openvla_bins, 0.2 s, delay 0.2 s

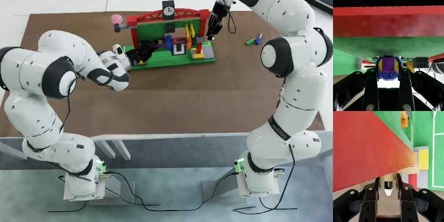R 213 -370 1173, -28 72 63, -9 -67 73, 28. L -52 -326 1168, 81 -52 27, 2 -43 -90, 34. Camera 1089, -1 -42 -91

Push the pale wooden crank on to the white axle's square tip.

128 128 128 128 128 128 13 128 128 128 128 128 128 0
